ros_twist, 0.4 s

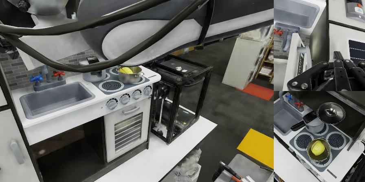R 506 492 266, 71 20 -67, -30 95 -3, 0. Camera 87 522 377, 65 -58 -49, -65 -76 4

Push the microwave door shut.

twist: {linear: {x: 0.126, y: -0.048, z: 0.001}, angular: {x: 0.00, y: -0.01, z: -0.01}}
gripper: {position: 0.000}
